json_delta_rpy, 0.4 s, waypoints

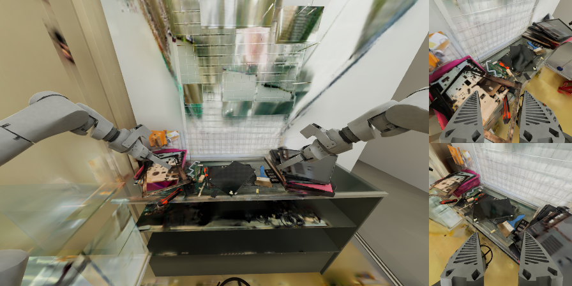R 553 -318 231, 50 40 -77, 61 -79 -1, 119. L 575 301 230, 46 -41 -79, -67 -74 0, 119. Base. Camera 52 26 572, 91 1 -41, 0 -100 -2

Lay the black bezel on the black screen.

{"right": {"position": {"x": 0.1, "y": 0.1, "z": 0.1}}, "left": {"position": {"x": -48.4, "y": -47.1, "z": -60.4}, "rotation": {"roll": 1.6, "pitch": 2.4, "yaw": -20.4}}, "base": {"forward": 0.4, "left": -0.2, "turn_left": 0.0}}
